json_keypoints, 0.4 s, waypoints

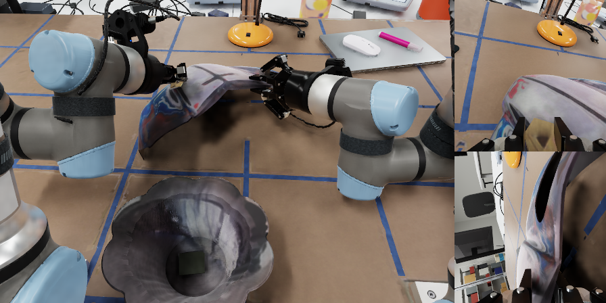R 507 -15 87, 67 66 -34, -33 -15 -93, 22. L 503 162 97, 77 -27 -57, -13 -95 28, 30. Camera -68 11 481, 68 5 -73, 6 -100 -1
{"right": {"points": [426.1, -93.2, 128.0, 513.7, -11.4, 106.1, 499.8, -17.7, 67.2]}, "left": {"points": [410.5, 194.8, 166.0, 500.1, 138.1, 104.4, 506.4, 185.9, 90.0]}}

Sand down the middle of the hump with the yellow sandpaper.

{"right": {"points": [426.1, -93.2, 128.0, 510.1, -13.0, 96.1, 503.4, -16.1, 77.2]}, "left": {"points": [411.0, 194.1, 164.6, 502.5, 151.7, 98.8, 505.0, 170.7, 93.1]}}
